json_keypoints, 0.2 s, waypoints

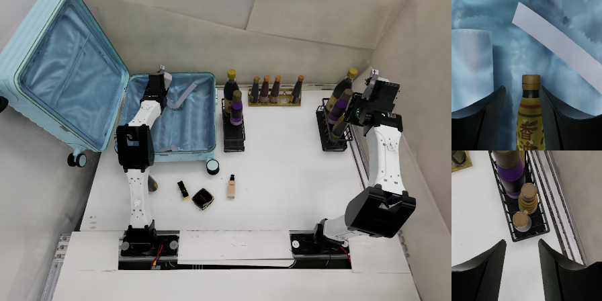R 390 -429 251, 74 -23 -63, -30 -95 -1, 41. L 630 375 89, 75 38 -54, 1 -82 -57, 41. Camera -151 26 953, 50 0 -87, -1 -100 -1
{"right": {"points": [300.8, -401.1, 326.5, 399.3, -399.8, 251.5, 381.0, -457.6, 251.1]}, "left": {"points": [540.2, 329.8, 153.2, 630.6, 350.4, 71.2, 630.3, 400.5, 106.2]}}

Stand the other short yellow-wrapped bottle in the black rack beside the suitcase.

{"left": {"points": [546.2, 335.2, 123.8, 636.9, 356.9, 42.5, 635.9, 406.4, 77.0]}}
